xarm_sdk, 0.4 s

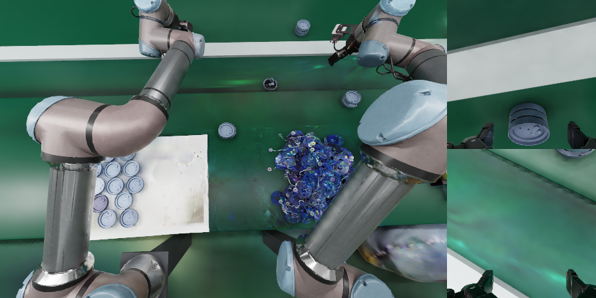R 834 -504 61, 26 -11 -96, -43 87 -22, 87. L 1006 208 63, 56 -13 -82, 22 98 0, 87. Camera 233 38 723, 28 -2 -96, -3 -100 1
right.set_servo_cartesian([834.2, -504.3, 60.6, -167.2, 10.6, -151.3])
right.set_gripper_position(849)
left.set_servo_cartesian([1006.1, 208.2, 63.4, -179.8, 35.0, 167.4])
left.set_gripper_position(845)

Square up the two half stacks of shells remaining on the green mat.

right.set_servo_cartesian([695.2, -537.0, 60.9, -176.0, 0.7, -128.8])
left.set_servo_cartesian([1006.0, 208.2, 63.2, -179.8, 35.0, 167.4])
left.set_gripper_position(850)
